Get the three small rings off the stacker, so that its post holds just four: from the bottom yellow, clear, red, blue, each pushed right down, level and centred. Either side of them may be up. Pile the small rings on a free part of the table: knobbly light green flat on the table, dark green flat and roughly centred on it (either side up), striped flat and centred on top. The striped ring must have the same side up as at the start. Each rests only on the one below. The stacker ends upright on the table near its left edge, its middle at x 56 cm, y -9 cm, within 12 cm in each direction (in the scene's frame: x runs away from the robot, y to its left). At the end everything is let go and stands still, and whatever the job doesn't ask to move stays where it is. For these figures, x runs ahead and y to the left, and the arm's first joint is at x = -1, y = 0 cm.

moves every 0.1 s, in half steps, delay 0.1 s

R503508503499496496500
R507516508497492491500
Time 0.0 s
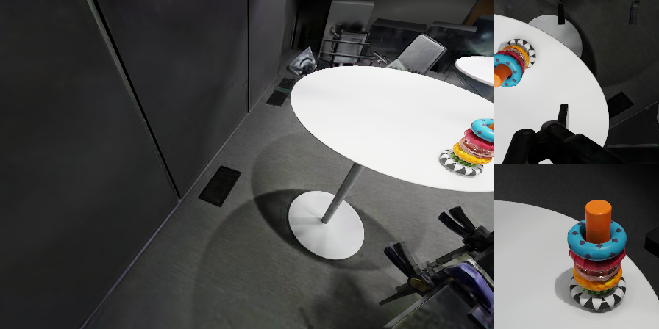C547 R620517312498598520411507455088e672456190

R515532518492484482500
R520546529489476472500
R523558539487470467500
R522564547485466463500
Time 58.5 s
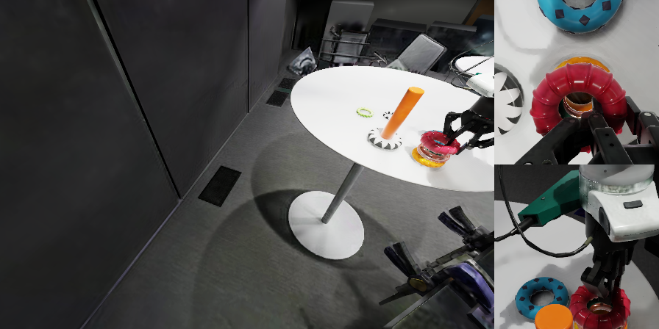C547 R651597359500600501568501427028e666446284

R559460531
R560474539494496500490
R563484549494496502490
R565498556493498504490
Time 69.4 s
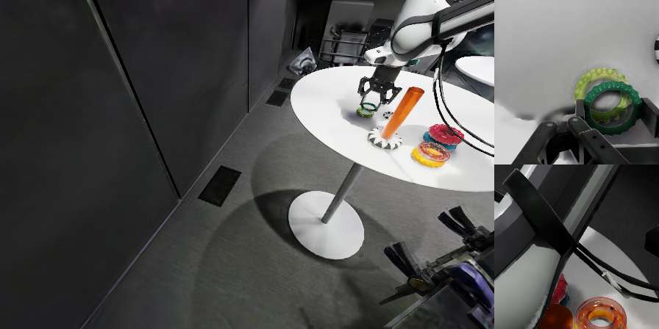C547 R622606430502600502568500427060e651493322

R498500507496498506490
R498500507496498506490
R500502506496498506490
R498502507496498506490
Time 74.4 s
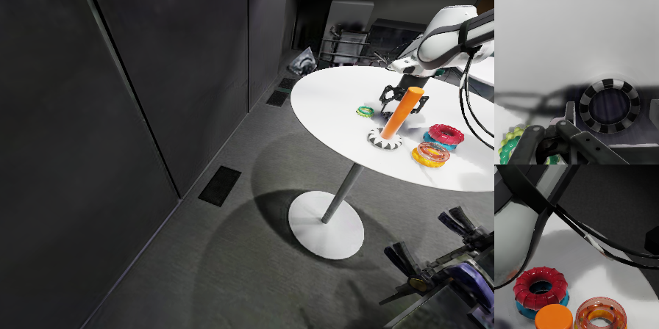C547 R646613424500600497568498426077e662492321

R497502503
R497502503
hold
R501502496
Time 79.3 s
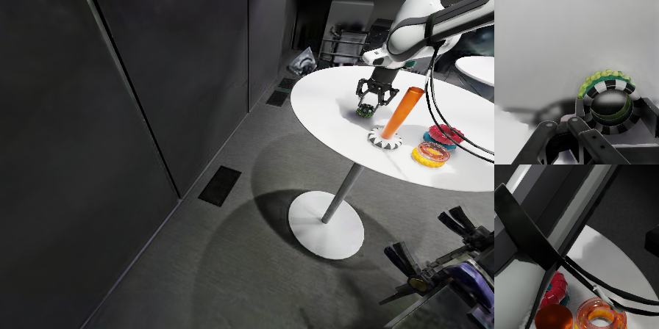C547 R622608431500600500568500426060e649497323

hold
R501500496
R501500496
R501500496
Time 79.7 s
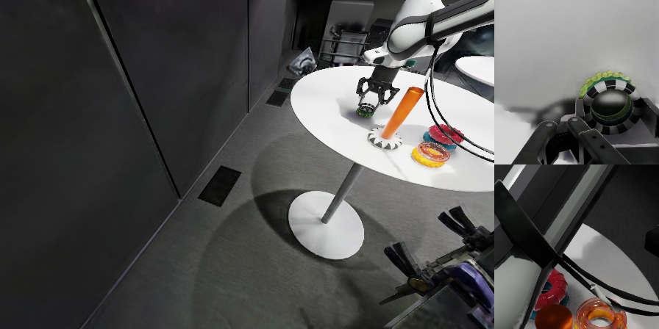C547 R622608431500600500568500426060e649497323

R501500496
R501500496
R501500496
R501500496
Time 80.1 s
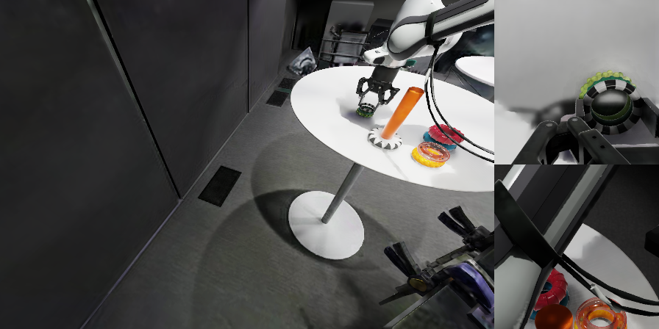C547 R622608431500600500568500427060e649497323

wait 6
R503500501
R503502503
R501500504500500500516
R501500504500500500516
R499500504500500500516
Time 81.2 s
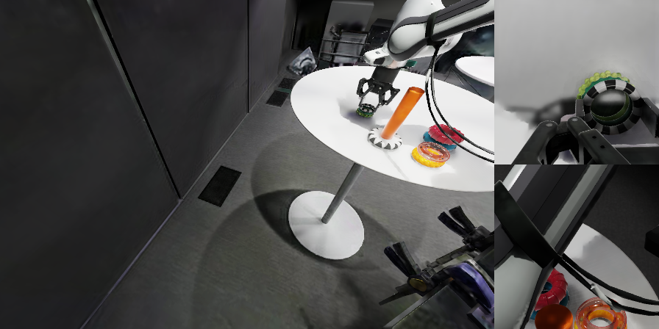C547 R622608431500600500568500427063e649497323

R499500504500500500510
R499482498
R502464493
R525444466
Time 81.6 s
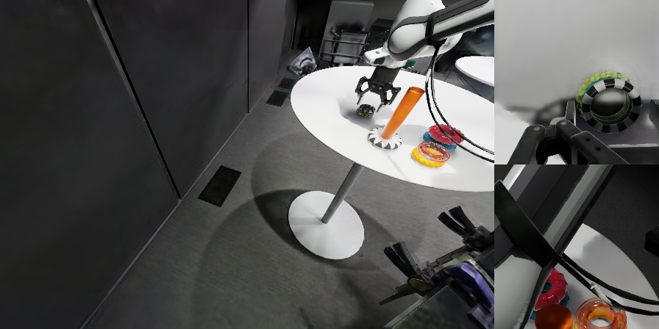C547 R622608431500600500568500427076e650496323

R549430437
R566438419498500501494
R571452411501498502494
R568468408501498502495
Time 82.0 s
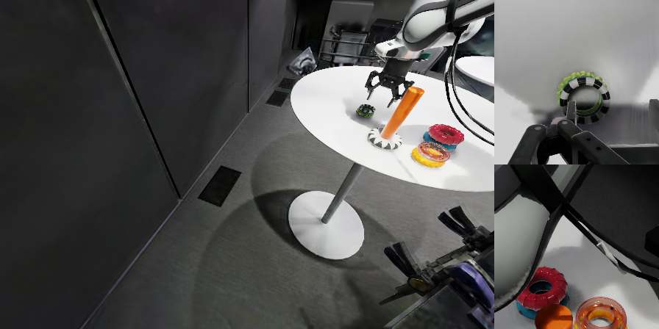C547 R629600426501600499568499426072e654486320

R546482423
R540486423
R538484426
R546482423
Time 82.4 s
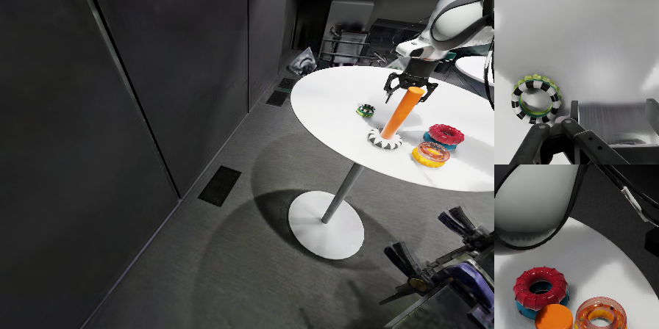C547 R640598416501600498568498426069e660475314

R536482437
R540480436
R539480434
R546480430
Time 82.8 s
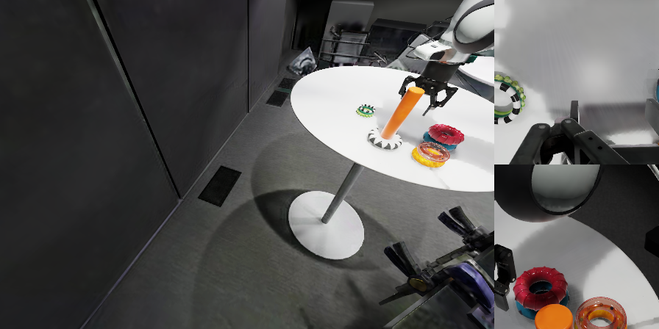C547 R649597407501600498568498426069e665468309

R533482442
R535482442505498503495
R537482439505498503495
R543484433505496503500
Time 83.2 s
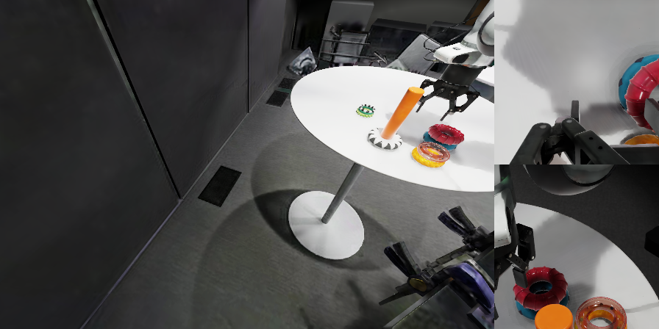C547 R657596398501600498567498426066e668462303

R534484444505496503500
R536484444505496503500
R537484441505498503500
R538484439505498503500
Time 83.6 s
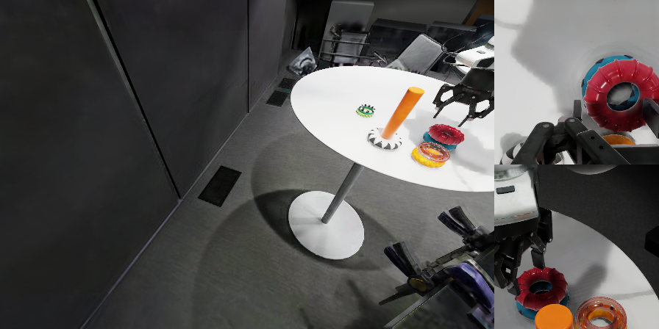C547 R666595389501600497567498426064e670457297

R537498446507498502500
R527510455506496500500
R510510473506496500500
R498520488504496501500
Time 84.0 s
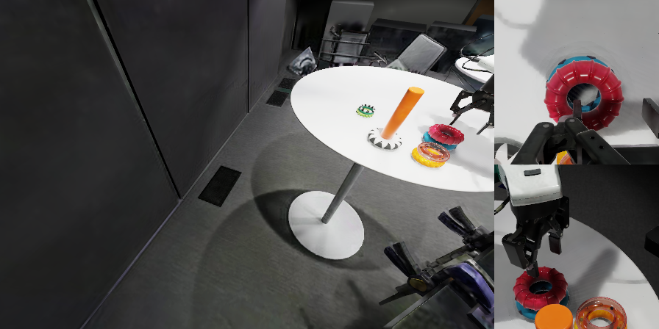C547 R673596380500600498567498426064e672453293

R494522500506496500500
R494526508506494500500
R494524513506494498500
R492526515506494498500
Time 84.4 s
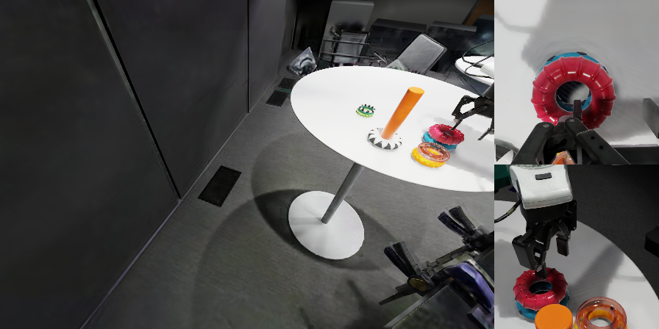C547 R674598377499600498567499425064e673453292

R493528517506494498500
R491528518506494498500
R492530520506494498500
R492530520506494498500
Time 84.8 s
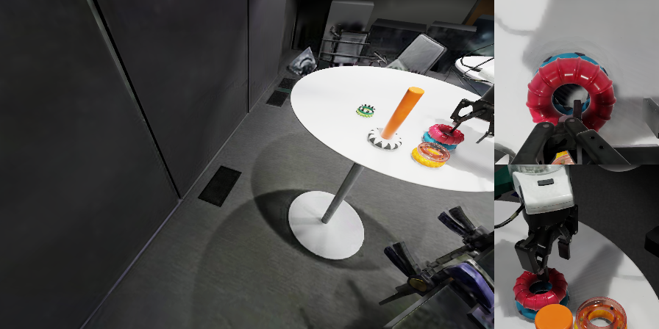C547 R674601376499600498567499425064e674455293

R492526522505494496500
R491520522505494496500
R491514524505496496500
R491510524506496498500
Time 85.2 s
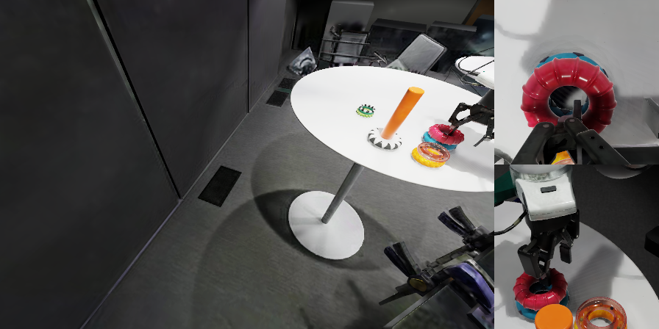C547 R674604376499600497567499426064e674456295

R492510526506496498500
R494510525506496498500
R492510522
R495508516
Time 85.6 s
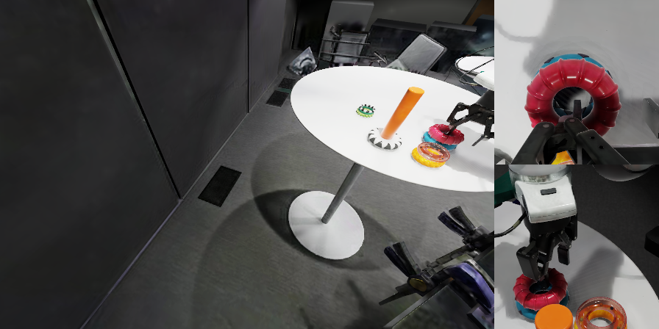C547 R673604377499600499569500427064e674457295

R497504511
R500502506
hold
hold
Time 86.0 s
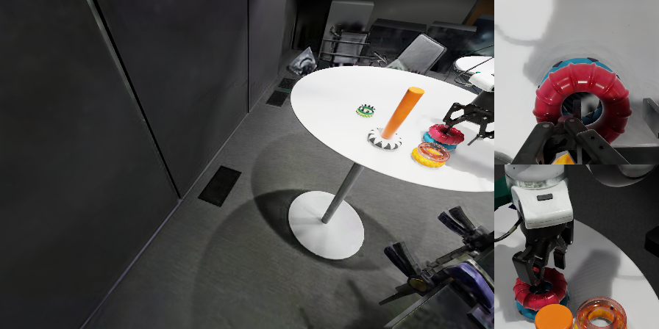C547 R673605379499600500569500428064e675458297

R501498497
R501498496
R501498496
R501498496
R499498496
R499498496
R499498496
R499498496
R499498496
R499498496
R499498496
R499498496
R499498496
R501496497
R501496497
R502496499
R502496499499500498460
R502498499499500498460
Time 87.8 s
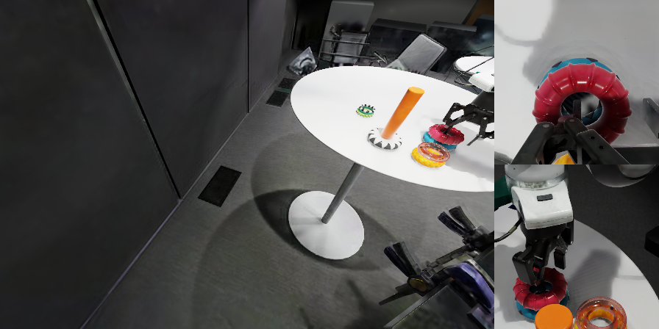C547 R673605379499600500569500427063e675458297

R501498497500500500460
R501500497500500500460
R501486496500500500460
R497470492500500500469
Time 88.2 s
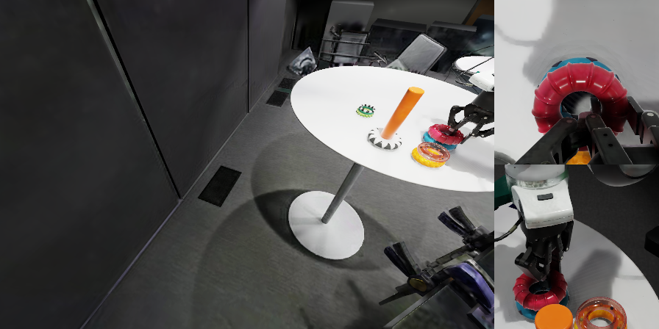C547 R673605379500600500569500427030e674457296

R484444476500500500473
R467424458500500500473
R445432438499502503473
R432448424
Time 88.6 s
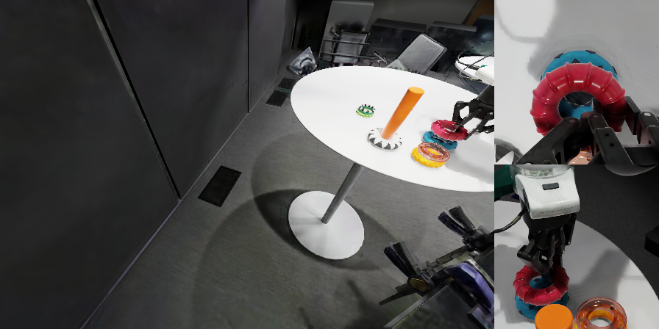C547 R672600378501600501569500428027e672454293

R431466420
R429482420
R435490431
R439494443
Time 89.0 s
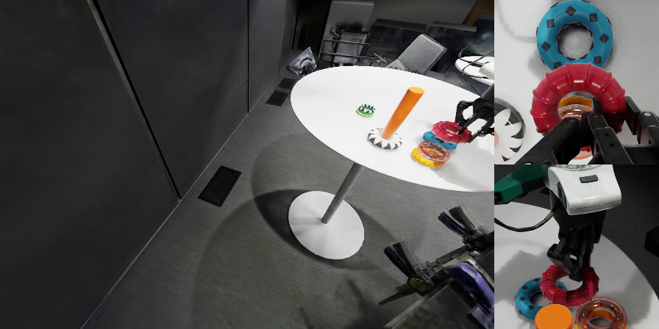C547 R662594368501600500569499428027e666447286

R453494461
R461500473
R466506482
R468512487
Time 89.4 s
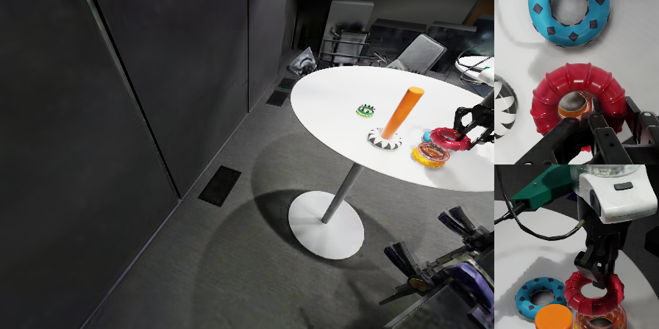C547 R655594359501600499569498428027e663444282

R474512492
R480512498
R489514504
R492518507
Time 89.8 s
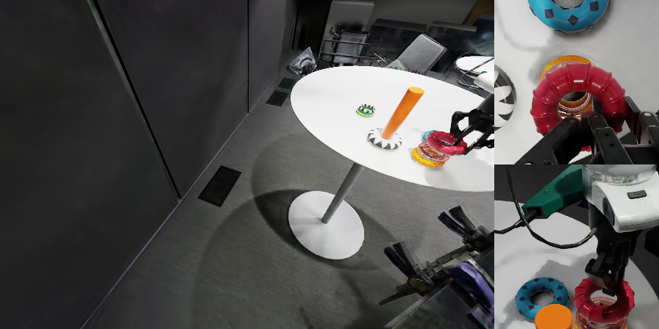C547 R652596356501600499569499427027e662443282

R492522509
R493526511
R491524511
R492522513
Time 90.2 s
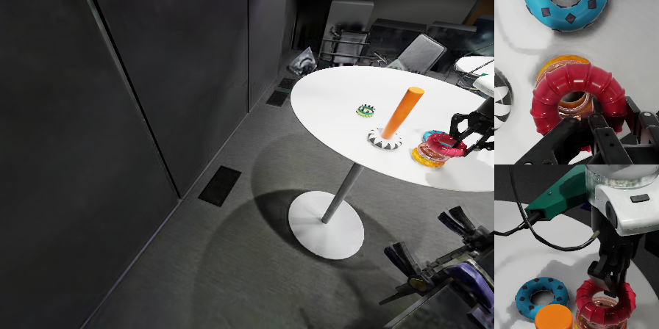C547 R652597356501600499568499427027e662444283

R492516513
R492514515
R492512515
R492512515
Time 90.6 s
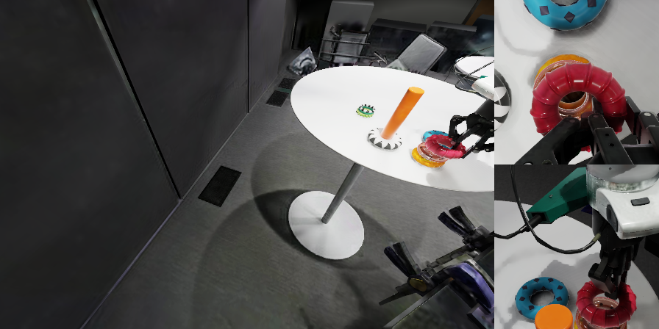C547 R652598355501600500568499427027e662444284

R492510513
R496508512
R497506511
R501502508
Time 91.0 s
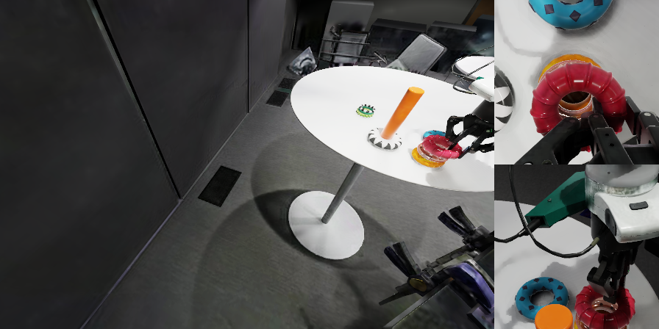C547 R651600356500600500568500427027e663445285

R499500504
hold
hold
R501498497
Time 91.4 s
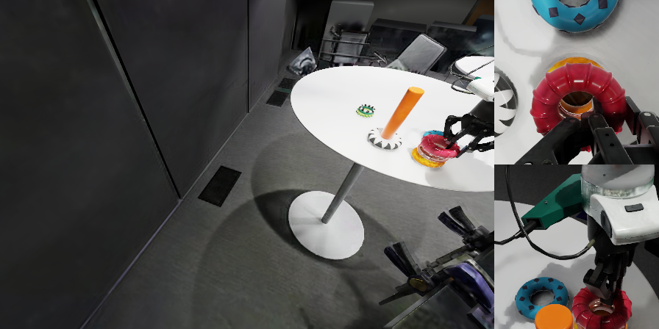C547 R651600358499600500568501427027e663446286

R501498497
R501498497
R501498497
R501498497
R501498497
R501498497
R501498497
R501498497
R501498497
R501498497
R501498497
R501498497
R502500499
R502504499
R500504500499500498530
R500502500499500498530
R498502501500500500530
R499502503500500500522
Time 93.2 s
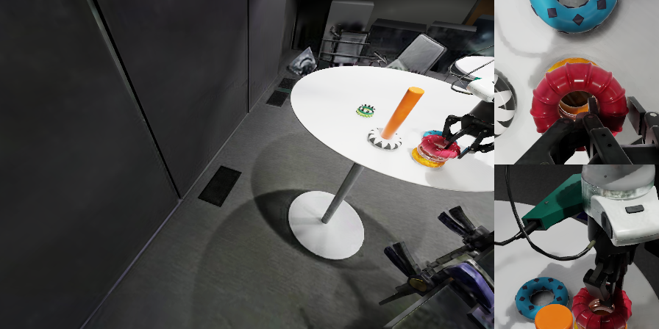C547 R651600357500600500568500427040e663446286

R499482498500500500512
R498464494
R515436506
R532412513
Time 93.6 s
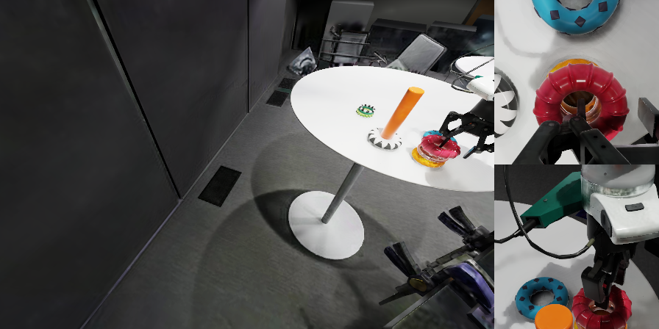C547 R651599358500600501568500427057e663446286

R553426531
R565450548
R566478558497496503500
R546498548494496508500
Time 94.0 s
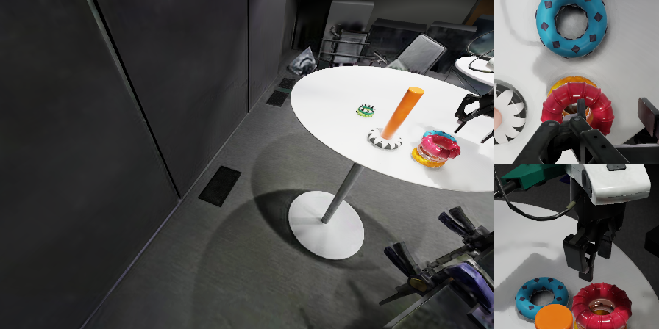C547 R659588363503600502567499426057e661442279

R546516554494496508506
R548528562494496508506
R543532559494496508505
R539542554494496508500
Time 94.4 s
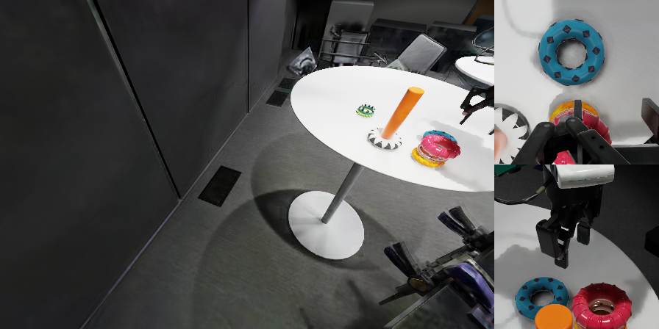C547 R667587371503600502567499426063e665444282

R532552546496494508500
R522562535496494506500
R516568528496494506500
R508572523497494505500
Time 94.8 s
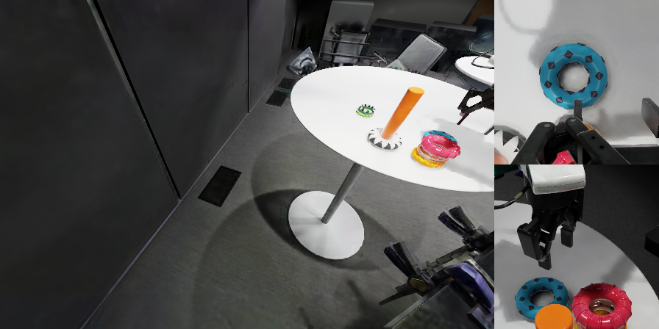C547 R672591375502600501566500425063e669448287

R503574520499494504500
R498556520501496504500
R496552518
R496548518
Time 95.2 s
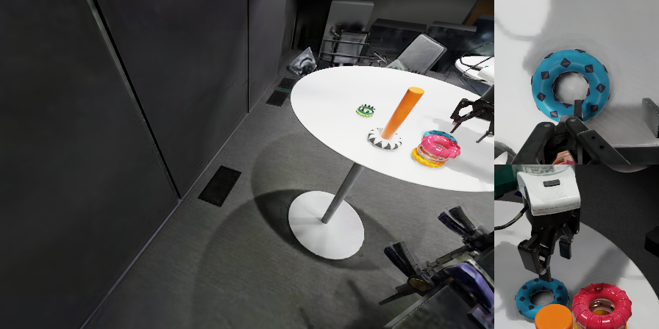C547 R673600376501600499568498427063e672453293

R498546518
R498538518
R497536516
R497532516
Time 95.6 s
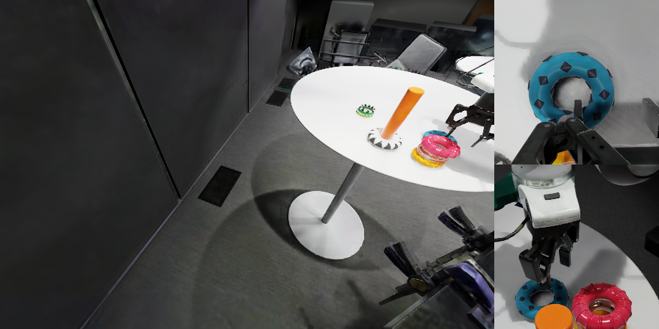C547 R673605376501600499568498427063e673456296

R497532516
R497534516
R496534514
R496532514
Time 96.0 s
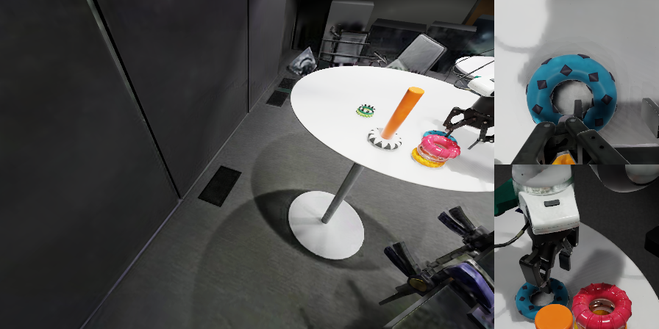C547 R673607376501600499568498427063e673458297

R496526514
R496522514
R496516514
R496514514
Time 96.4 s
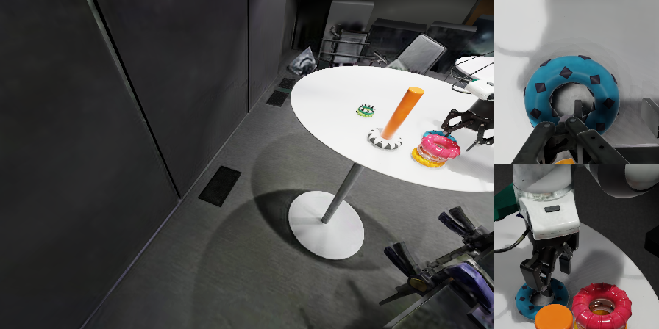C547 R673610377501600499568498427063e674459299

R496514514
R498514513
R497514511
R498512507
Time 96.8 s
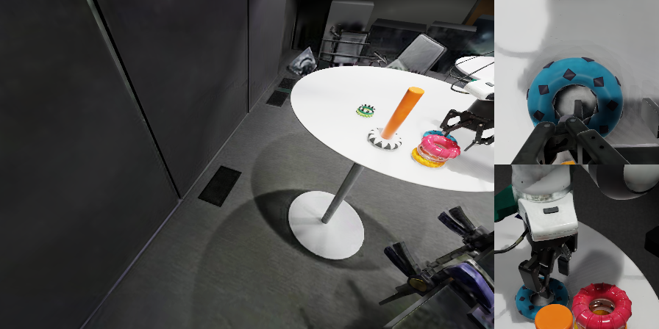C547 R673610378501600500568499427063e674460299

R499506504
hold
hold
R502496499
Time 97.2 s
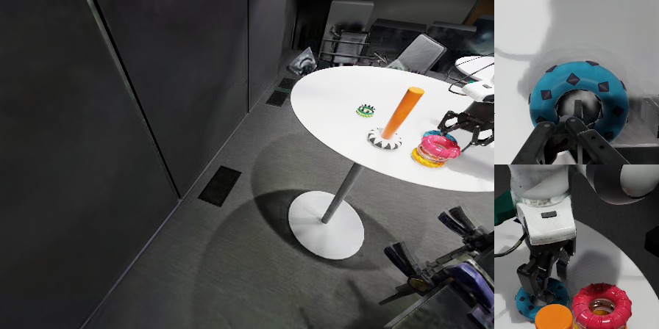C547 R673612378500600500568500427063e674461300

R501496497
R501496497
R501498497
R501498497
R501498497
R501498497
R501498497
R501498497
R499498498
R499498498
R499498498
R499498498
R499498498
R499498498500500500460
R499498498500500500460
R499498498500500500460
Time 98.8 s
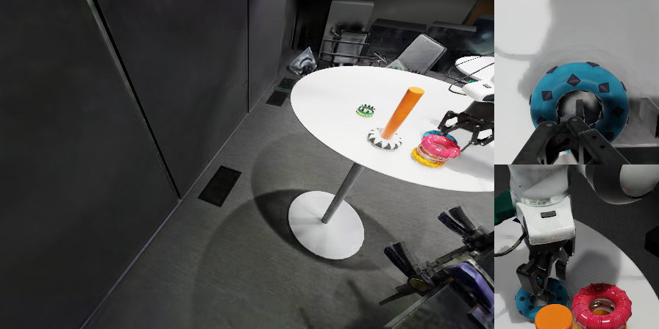C547 R673612379500600500568500427055e674461300

R499498498500500500460
R501482496500500500460
R500466494500500500470
R499430490498500501472
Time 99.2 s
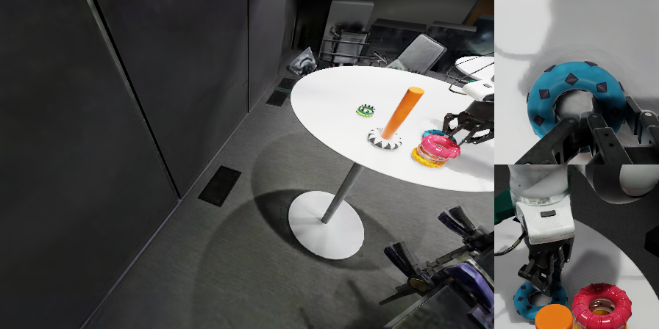C547 R673611379500600500568500427029e674461300

R495400485498500501472
R482376466496500501472
R469366451
R451394430
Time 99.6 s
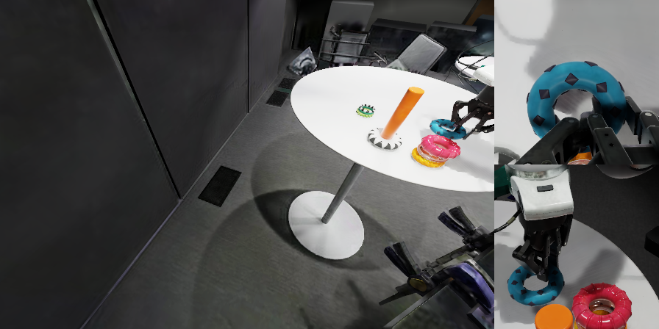C547 R673601380501600502568500427029e673455295

R436428416495498504490
R432458411495498504490
R430480410495498504490
R435488420
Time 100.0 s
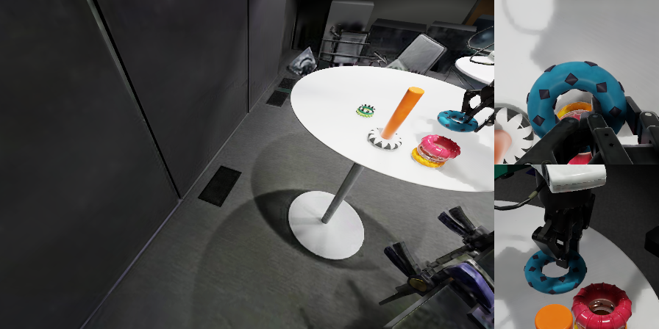C547 R664588370502600501569499427029e665444283

R440492434
R453492455
R461500467503504503490
R466508475503506503490
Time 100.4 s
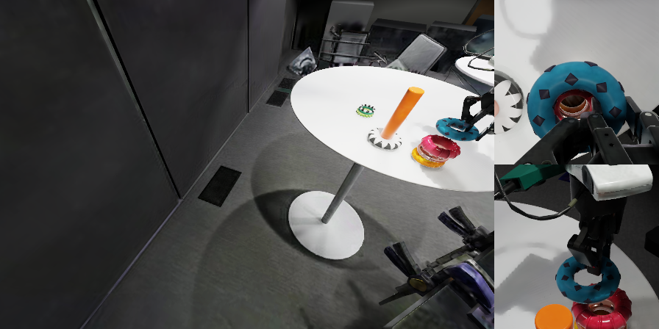C547 R656587361502600499570498429029e660441278

R468512479502506506490
R472512486502506506490
R477512493501506504490
R481514500503504503490
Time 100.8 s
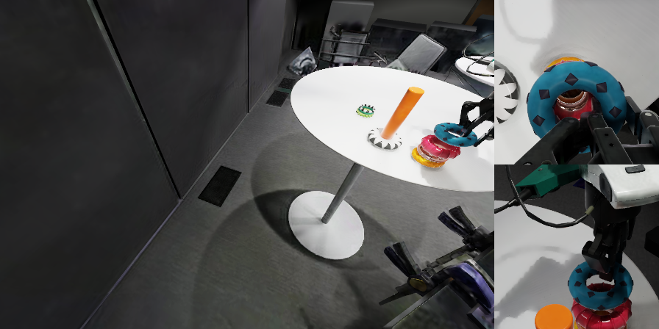C547 R654589357501600499570498428029e659440277

R482516504
R487522504
R489526506
R492524507
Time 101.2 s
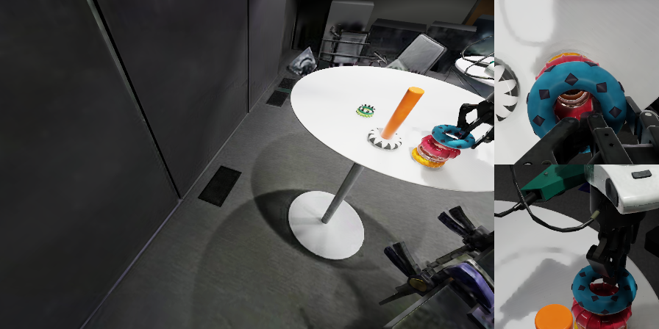C547 R652590356501600500570499428029e659440277

R490520508
R491514510
R491512510
R491510511
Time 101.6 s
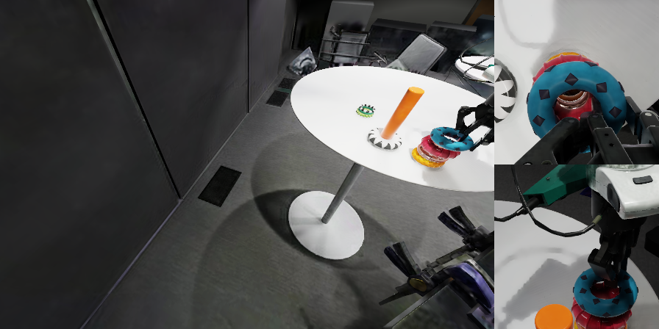C547 R652592356501600500569499428029e659441278

R493510511
R492510509
R496508508
R498504507
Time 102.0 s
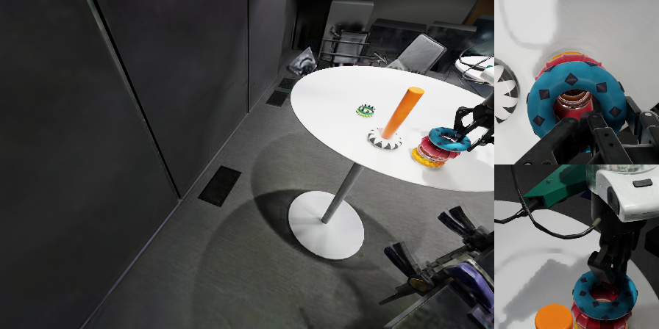C547 R652592356501600500569500428029e659441279

R500500506
R500498506
R501498504
hold
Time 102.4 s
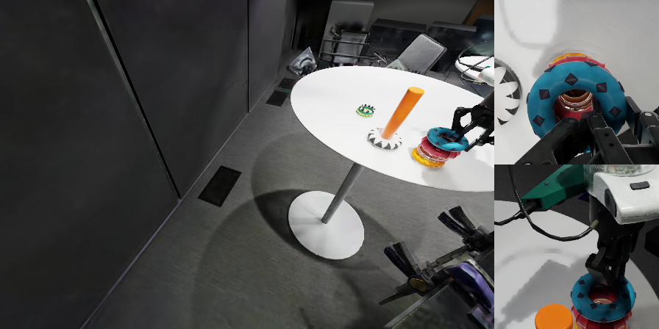C547 R651593357500600500569500427029e660442280

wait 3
R500504500
R501508502
R501506502498502501529
R499504503498502501529
